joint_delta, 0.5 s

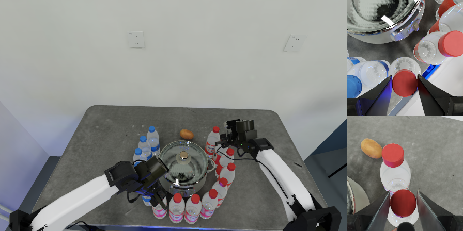R joints 14 89 81 -36 -3 -3, 433 -192 226, 67 22 -71, 30 -95 -1, 31. L joints -54 73 78 -74 -4 -6, 167 92 227, 23 -25 -94, -74 -68 0, 30. Camera -89 26 890, 70 3 -71, 6 -100 1

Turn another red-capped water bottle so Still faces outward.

R594533538441774782494 L580521519464646902495
